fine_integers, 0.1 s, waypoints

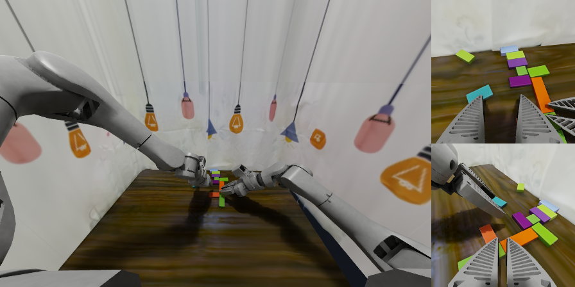R 378 -18 37, 37 64 -67, 87 -50 0, 15. L 412 86 50, 57 -9 -82, -16 -99 1, 71. Base. Camera -122 25 584, 89 0 -45, 0 -100 0
37782,-1807,3723,-22061,-12797,-9866,1451,41222,8614,5023,29371,-2288,9295,7068,0,0,0

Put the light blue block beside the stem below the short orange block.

37867,-1807,4309,-21955,-12792,-9915,1568,42837,8268,5007,29439,-1948,9267,7300,-80,49,0
